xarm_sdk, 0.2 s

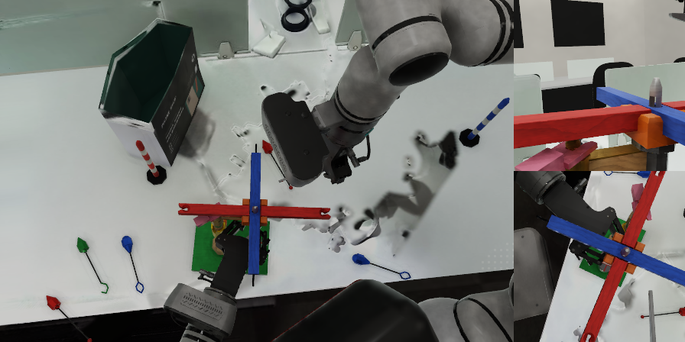R 283 -172 383, 9 4 -100, 98 -19 8, 11. L 300 -63 229, 55 -82 -15, -83 -55 -6, 20. Camera 124 49 1017, 30 -20 -93, -57 -82 0
right.set_servo_cartesian([283.3, -171.9, 383.1, 175.6, -3.3, 79.3])
right.set_gripper_position(152)
left.set_servo_cartesian([300.1, -63.2, 229.3, -159.7, -80.7, -76.7])
left.set_gripper_position(262)

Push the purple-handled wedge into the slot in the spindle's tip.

right.set_servo_cartesian([281.7, -162.4, 360.8, 176.1, -2.9, 79.2])
right.set_gripper_position(0)
left.set_servo_cartesian([300.1, -63.2, 229.4, -159.7, -80.7, -76.7])
left.set_gripper_position(0)
